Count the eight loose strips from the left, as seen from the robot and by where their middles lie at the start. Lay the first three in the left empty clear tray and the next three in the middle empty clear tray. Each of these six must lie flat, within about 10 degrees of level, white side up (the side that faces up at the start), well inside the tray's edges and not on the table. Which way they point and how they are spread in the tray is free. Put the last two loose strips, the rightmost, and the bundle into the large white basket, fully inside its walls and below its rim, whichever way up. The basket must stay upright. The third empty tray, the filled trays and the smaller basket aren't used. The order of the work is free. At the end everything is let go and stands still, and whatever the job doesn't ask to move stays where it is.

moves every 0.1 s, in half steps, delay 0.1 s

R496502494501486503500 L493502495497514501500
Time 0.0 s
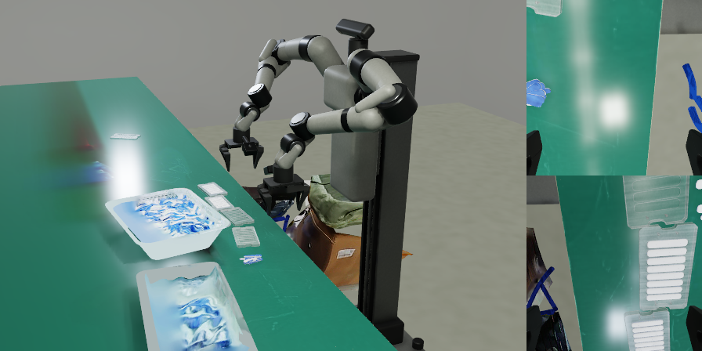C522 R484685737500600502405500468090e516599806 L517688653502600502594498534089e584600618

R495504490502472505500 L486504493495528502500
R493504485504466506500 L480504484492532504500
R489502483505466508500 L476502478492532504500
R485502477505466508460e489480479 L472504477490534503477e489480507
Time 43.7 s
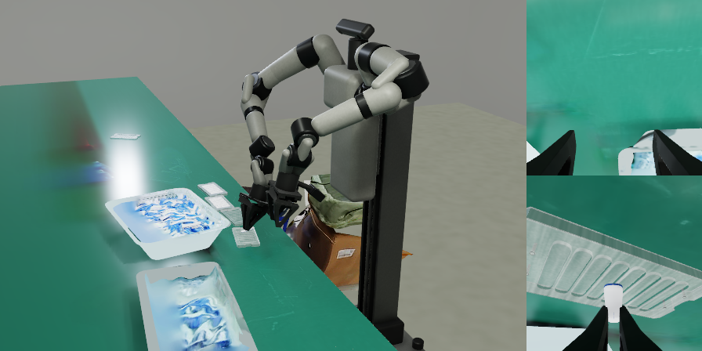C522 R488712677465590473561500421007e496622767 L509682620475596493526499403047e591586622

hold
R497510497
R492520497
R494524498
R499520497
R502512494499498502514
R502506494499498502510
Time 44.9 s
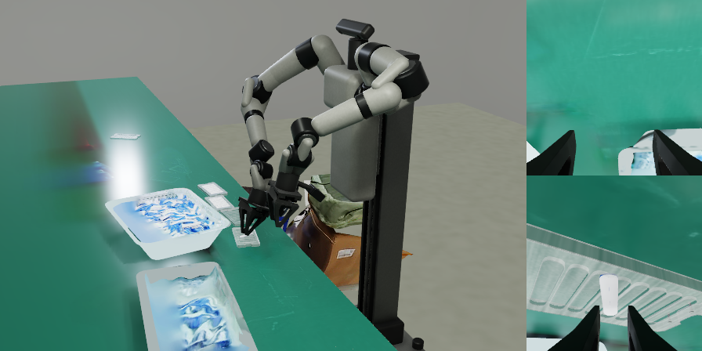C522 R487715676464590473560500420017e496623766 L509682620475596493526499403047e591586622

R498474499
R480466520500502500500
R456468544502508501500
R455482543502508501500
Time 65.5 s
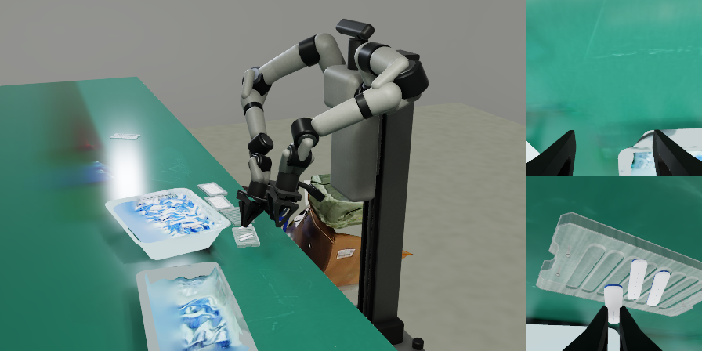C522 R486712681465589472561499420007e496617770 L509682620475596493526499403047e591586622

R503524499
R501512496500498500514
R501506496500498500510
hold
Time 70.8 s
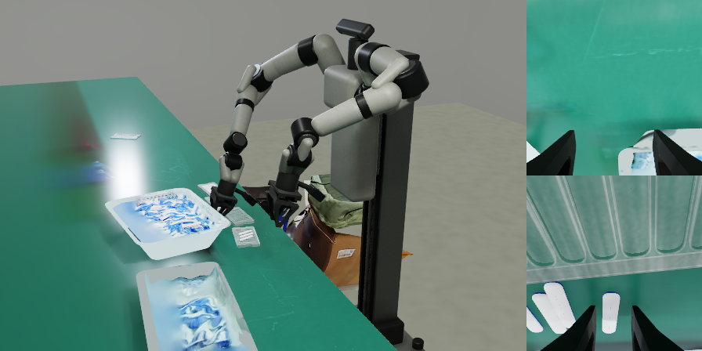C522 R463718706467594489530500405022e498615778 L509682620475596493526499403047e591586622

R498506506
R496506505
R496506505
R498506506
R498506506
R498506506
R496504505
R496504505
R498504506500502500495
R498504506500502500495
R498504506500502500495
R498504506500502500495
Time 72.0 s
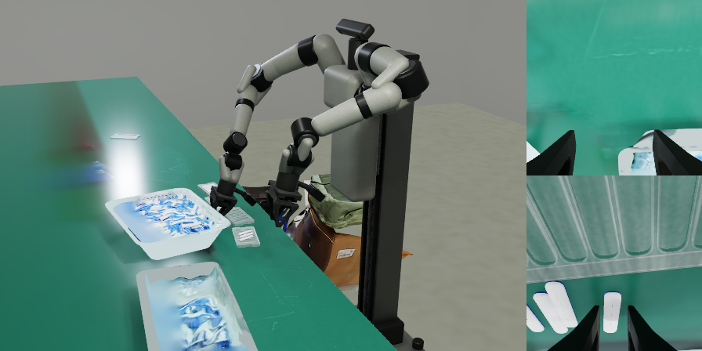C522 R462718706467594489530500405016e498615778 L509682620475596493526499403047e591586622

R498504506500502500495
R499504504500502500495
R501504503500500500495
R501502503500500500495
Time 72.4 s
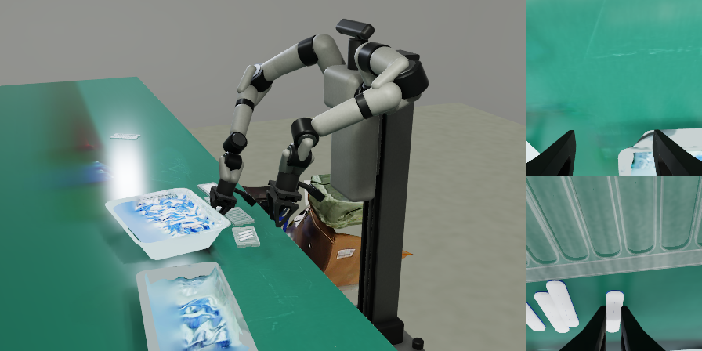C522 R462718707467594490529500404007e498615778 L509682620475596493526499403047e591586622

R501502503500500500495
R502502501500500500495
R502502501500500500495
R502502501500500500507
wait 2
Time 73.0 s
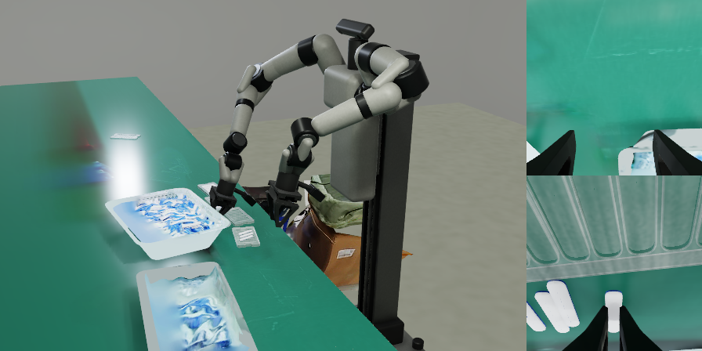C522 R462718707467594490529500404007e498615778 L509682620475596493526499403047e591586622

hold
hold
R502488501
R502476501
R520462509500512500500
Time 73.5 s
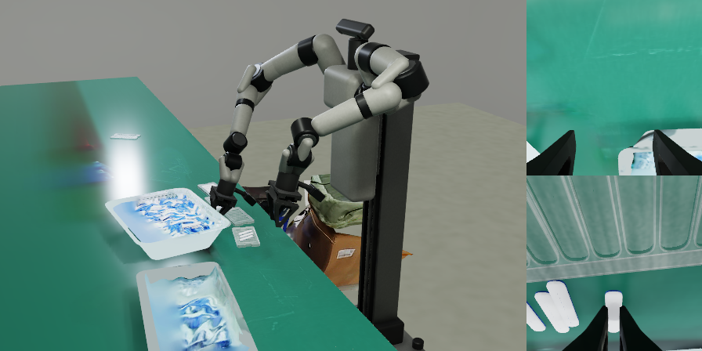C522 R462718706467594489530499405007e498615779 L509682620475596493526499403047e591586622

R535452521502524501500
R547468528503526499500
R546490532503524499500
R537498528503520499500
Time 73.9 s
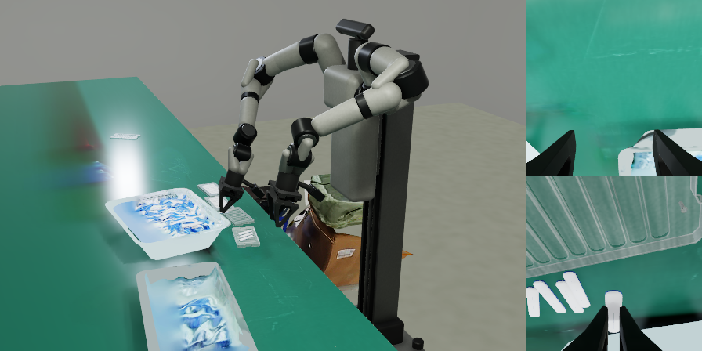C522 R470710709465593494513499401007e500611784 L509682620475596493526499403047e591586622

R533498521501514498500
R528500517501512498500
R524502515503512499500
R521504514503510499500
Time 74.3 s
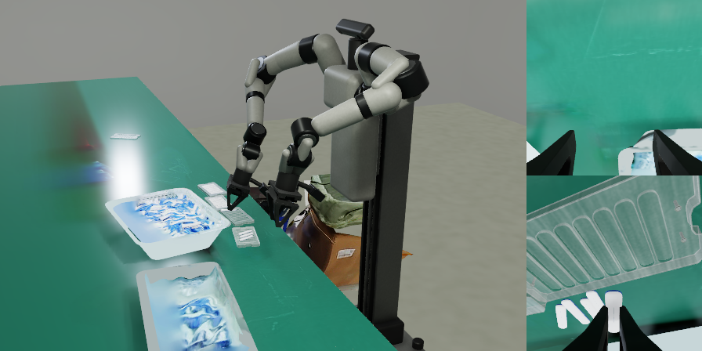C522 R475710712464593497504499400007e502611787 L509682620475596493526499403047e591586622

R519504511501508498500
R515504512501508498500
R513502511503508499500
R516502510503508499500
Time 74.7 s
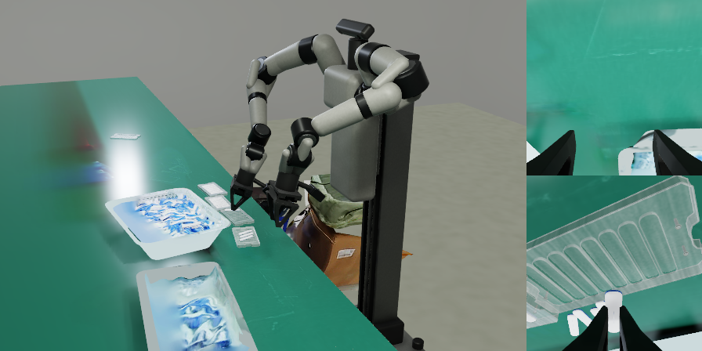C522 R477711713464593499499499400007e502612787 L509682620475596493526499403047e591586622

R516504508501508498500
R514504509
R507502509
R504500506
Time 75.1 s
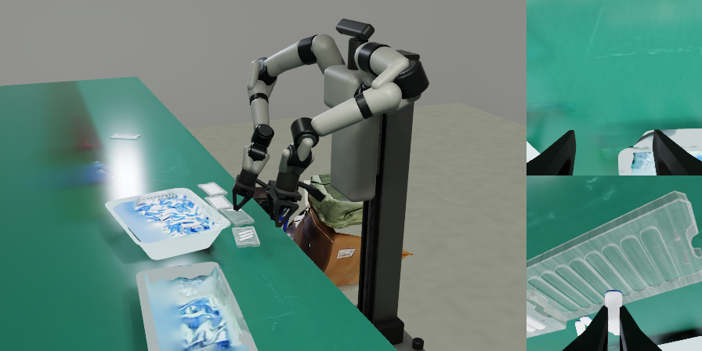C522 R479711714465594500495498400007e502612787 L509682620475596493526499403047e591586622

R505500504
R505500504
R505500504
R505500504
R505500504
R503500503
hold
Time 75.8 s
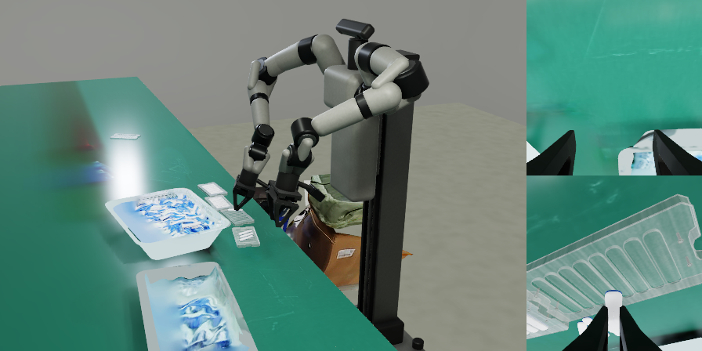C522 R480711714465594500495499400007e502612788 L509682620475596493526499403047e591586622

hold
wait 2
R502512501
R504522501
R506528500
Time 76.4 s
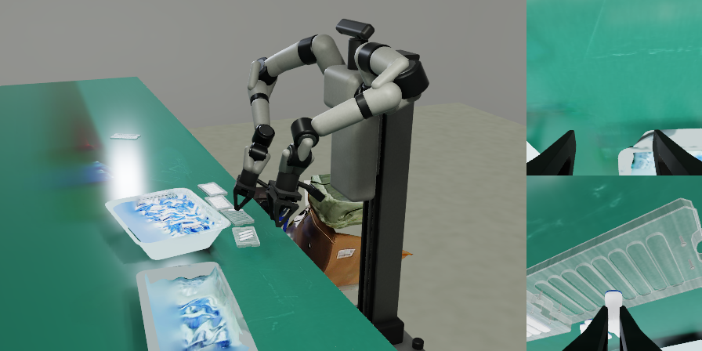C522 R480712715466594501494499400007e502613788 L509682620475596493526499403047e591586622

R501522496
R499510491499496502514
R497504490499496502509
R497502490
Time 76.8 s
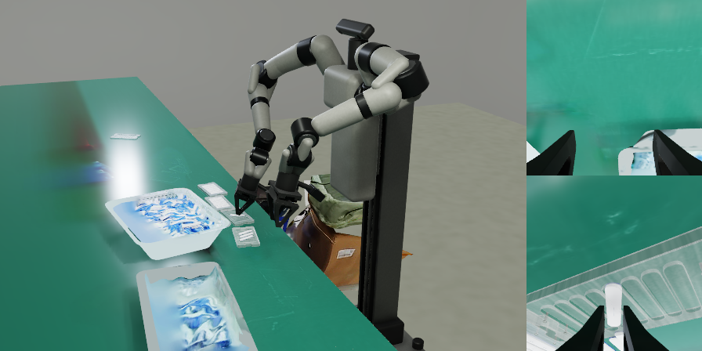C522 R481716716466594503494501400014e502615787 L509682620475596493526499403047e591586622

R496500492
R496500494
R496500494
R496486494
R496472494
R469462486497486501506
R439464486499474502506
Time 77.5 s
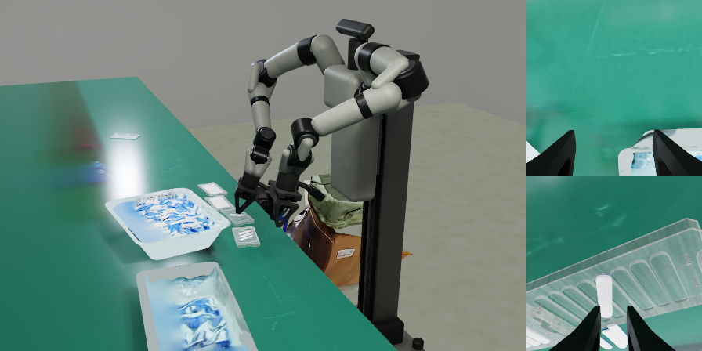C522 R481713714466594501498500400017e502613787 L509682620475596493526499403047e591586622

R443476492499484504500
R442490490499484504500
R442506483498474499500
R433510486497476501500
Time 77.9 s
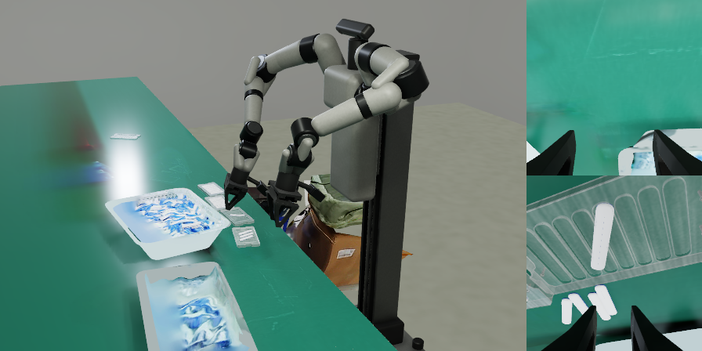C522 R471711714466594497512501401021e501609786 L509682620475596493526499403047e591586622

R447514476495474502500
R470532478497468501500
R487530484498480499500
R502522488498492499500
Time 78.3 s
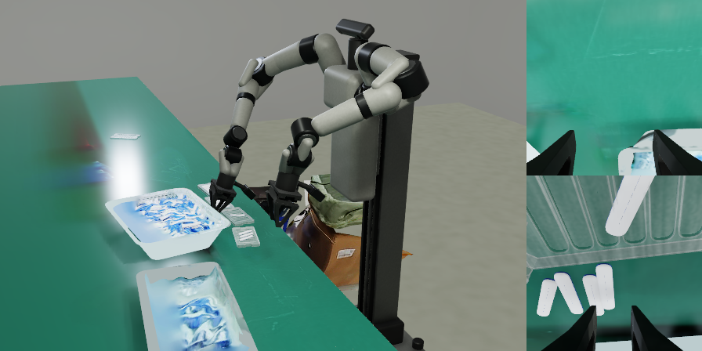C522 R461717713466594491530501404021e499612782 L509682620475596493526499403047e591586622

R503510486
R500508487
R500506489
R500504487
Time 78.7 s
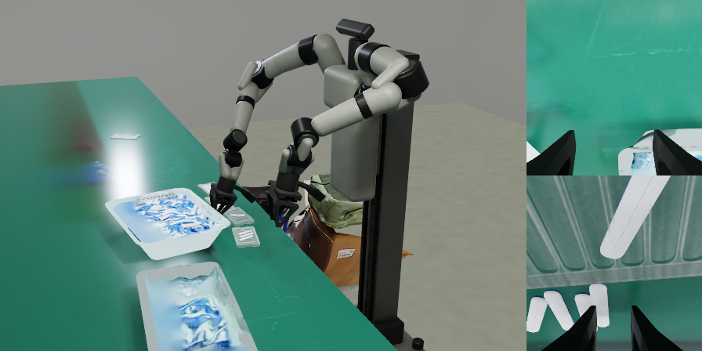C522 R462718712467594490531501405021e499613781 L509682620475596493526499403047e591586622

R504504482
R508506479
R508506477
R508504479
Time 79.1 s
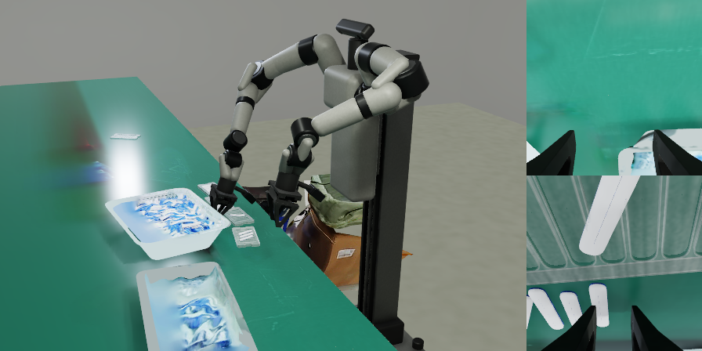C522 R462718709467594489532500405021e499614780 L509682620475596493526499403047e591586622

R505488485
R503474491
R498468506
R485470522
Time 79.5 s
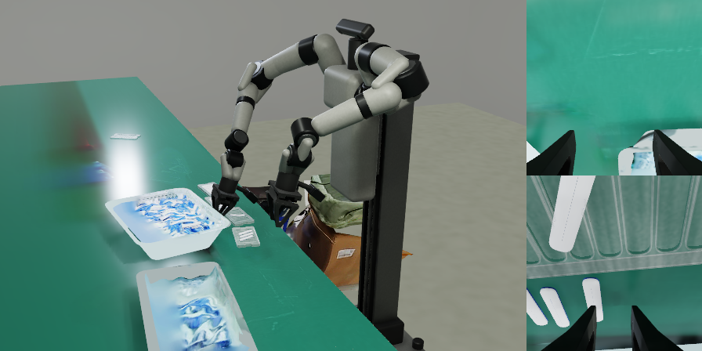C522 R464715707467594488532499405021e499613780 L509682620475596493526499403047e591586622

R485488522
R494500506
R500508494
R501510492
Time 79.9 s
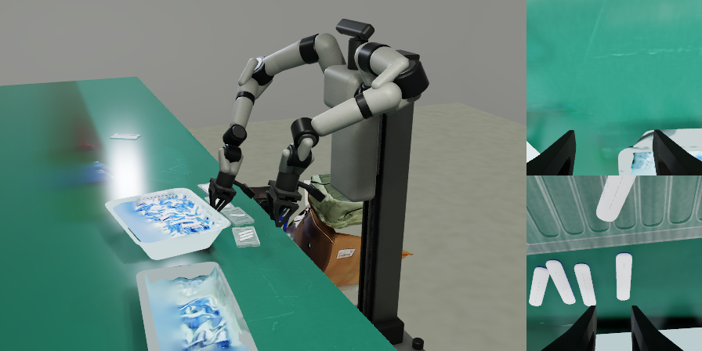C522 R461713711466593490531501405021e499611782 L509682620475596493526499403047e591586622

R501510492
R501504492
R499500491
R499500491
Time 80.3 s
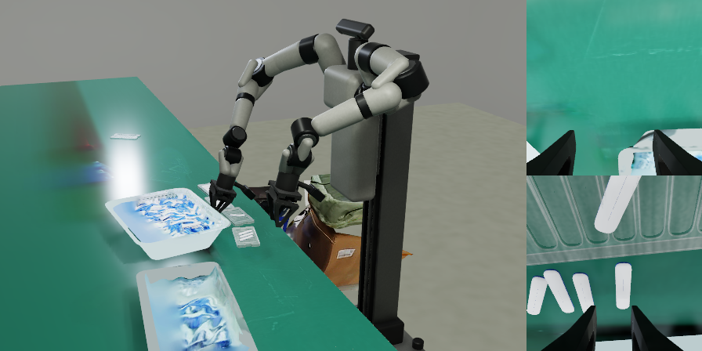C522 R461714711466594490531501405021e499611781 L509682620475596493526499403047e591586622

R499500491
R499500491
R499500491
R499500496
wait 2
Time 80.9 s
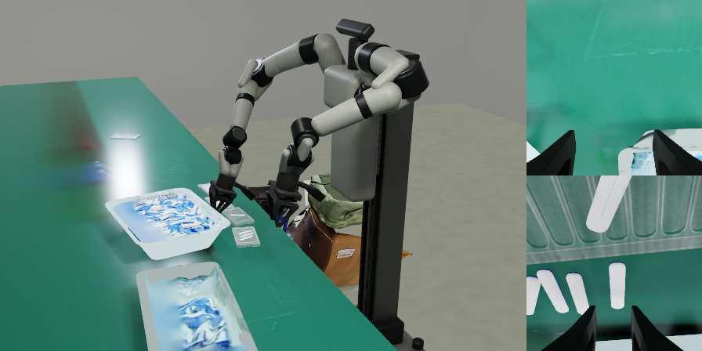C522 R462715710466593489531500405021e499612781 L509682620475596493526499403047e591586622

hold
R499506497
R499512496500498500500
R502514494
R502508494
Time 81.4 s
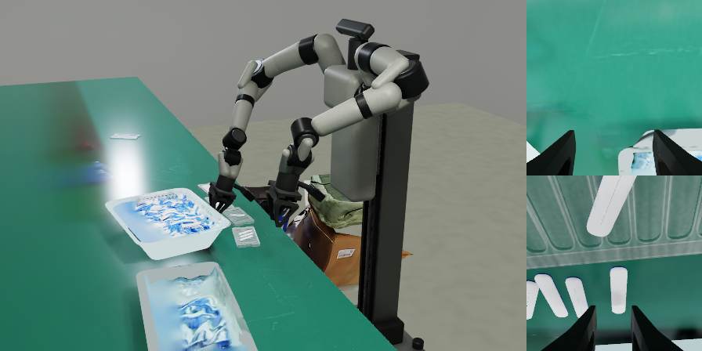C522 R461716710466593489532500405021e499613780 L509682620475596493526499403047e591586622

R501508496
R501510498
R503508499
R501506498
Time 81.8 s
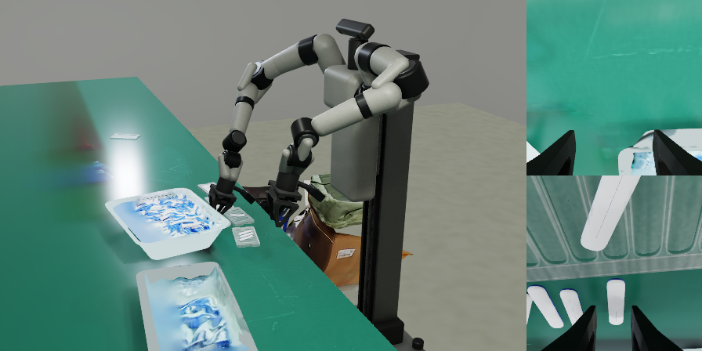C522 R462718710467594489532500405021e499614780 L509682620475596493526499403047e591586622

R501506498
R501504498
R501504498
R503504499
R503506499
R503504499
R503504499
R503504499
R503504499
R503504499501498498495
R503504499501498498495
R501504498500500500495
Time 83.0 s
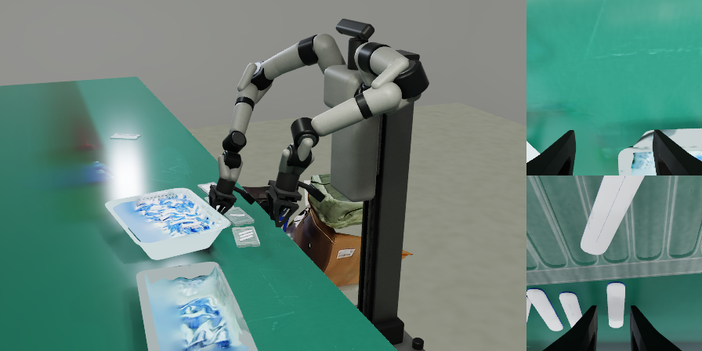C522 R461718710467594489533500406018e499614780 L509682620475596493526499403047e591586622

R501504496498500499495
R503504497498498499495
R503502497498498499495
R503500499501500498495
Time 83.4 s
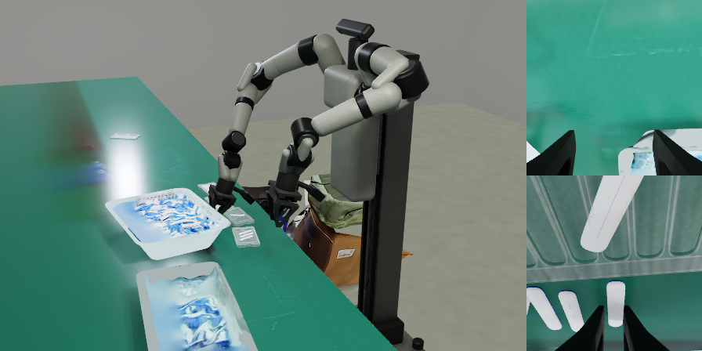C522 R461718709467593488533500406010e499614780 L509682620475596493526499403047e591586622

R504500499501500498495
R504500501501500498495
R504500499500500500495
R504500499500500500495
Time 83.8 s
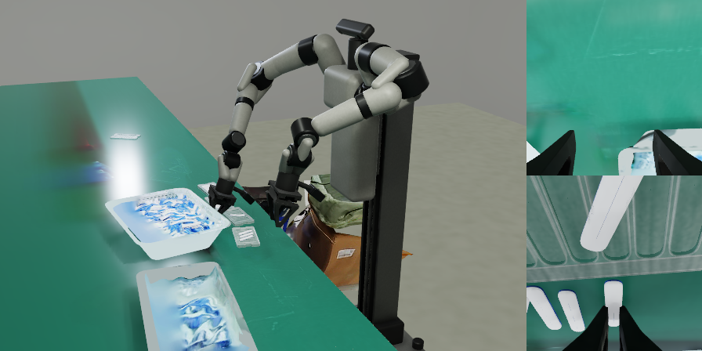C522 R461718709467593488533500406007e499614780 L509682620475596493526499403047e591586622

R500486500500502500507
R502474501
R521458501500514500500
R535450510502530501500
R550470510503530499500
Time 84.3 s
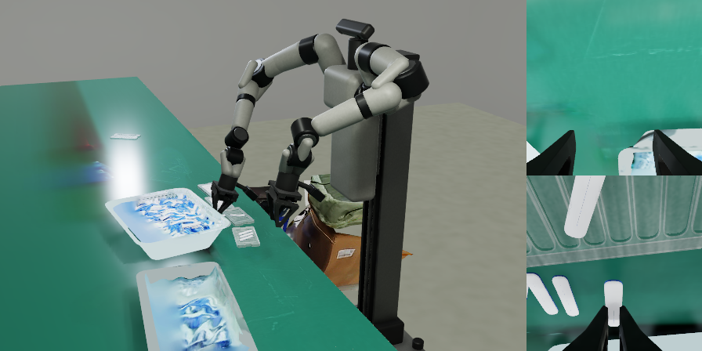C522 R465713708466593489528499404007e499612781 L509682620475596493526499403047e591586622

R549490511503524499500
R542498513503520499500
R536502511503516499500
R528502510503514499500
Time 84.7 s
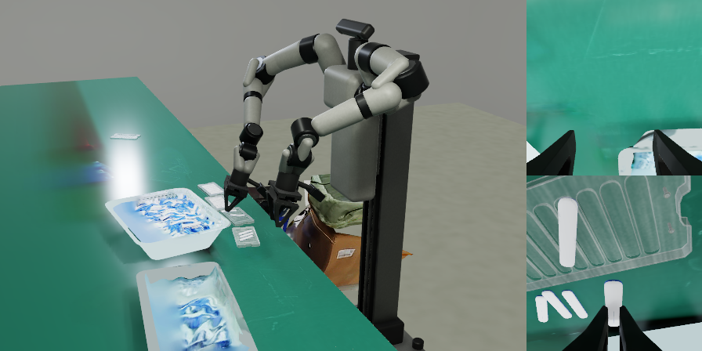C522 R473710708464593494513499401007e501611784 L509682620475596493526499403047e591586622

R524502509501514498500
R523504508501514498500
R520506509503512497500
R520506509503510497500
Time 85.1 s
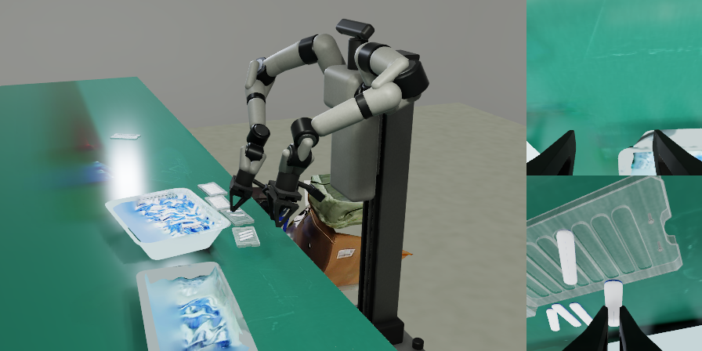C522 R477710709464593497504498400007e501612785 L509682620475596493526499403047e591586622

R517502506501510498500
R519502505501510498500
R518504504503510499500
R513504505503506499500
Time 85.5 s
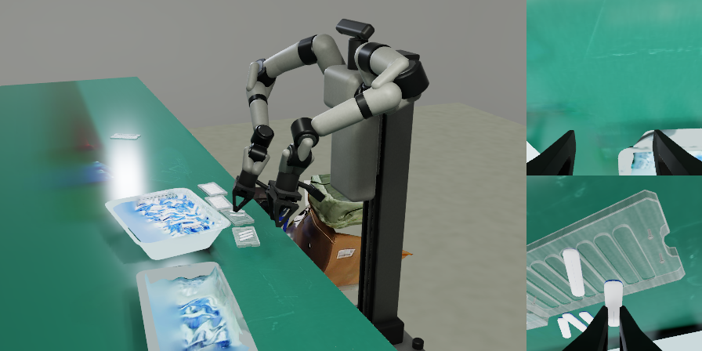C522 R479711710464593500497499400007e501613785 L509682620475596493526499403047e591586622

R510502502
R509500499
R506500500
R508500501
R508500501
R508500501
R506500500
R506500502
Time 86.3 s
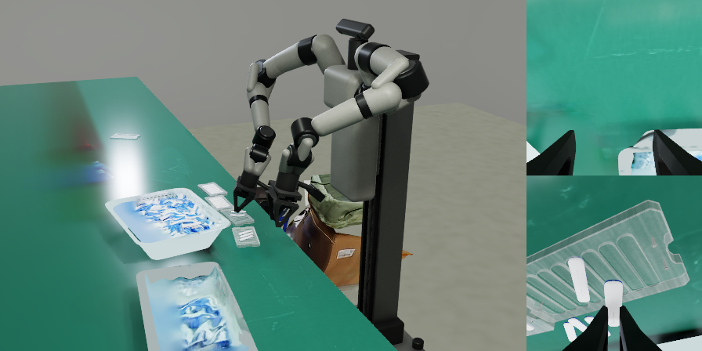C522 R480711710464593501495499400007e501614785 L509682620475596493526499403047e591586622

R504500499
R504500501
R504500501
R504500499
R504500501
R504500501
R504500501
R504500501
R504500501
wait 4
R500512500
R498522499
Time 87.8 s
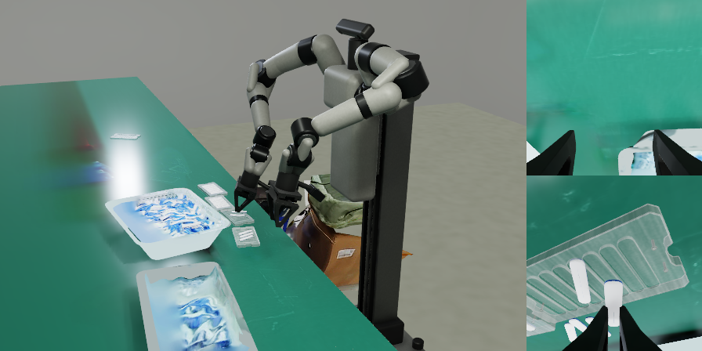C522 R481711710465594501496499400007e501614785 L509682620475596493526499403047e591586622

R500526500
R497522501
R495512496498498499514
R496504494498498499510
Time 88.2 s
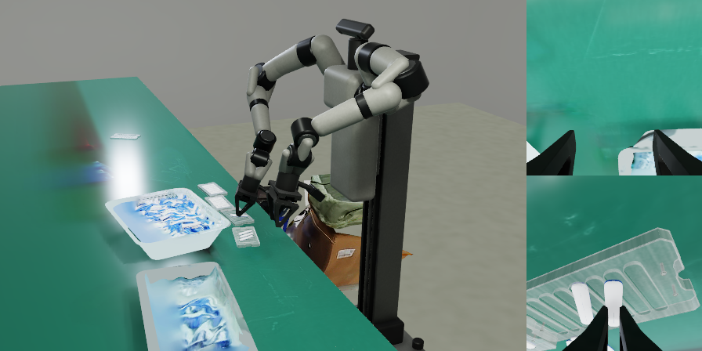C522 R481715711466594502495501400009e501616784 L509682620475596493526499403047e591586622

R495500496
R497500497
R497500497
R495500496
R495486496
R497472497
R468466499499486502505
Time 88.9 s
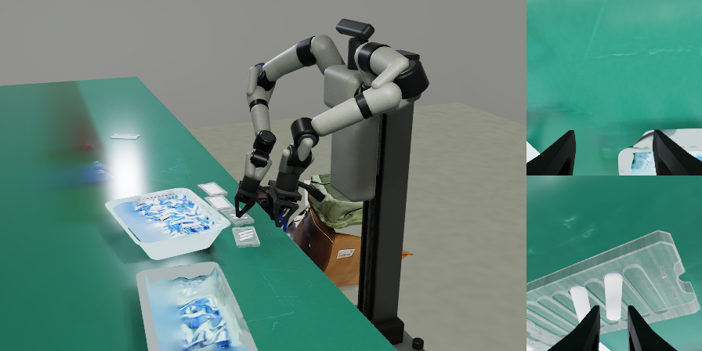C522 R482715710466594502496500400017e501616784 L509682620475596493526499403047e591586622

R436468506499474502505
R432476511499484504500
R429488513499486504500
R432502505498478499500
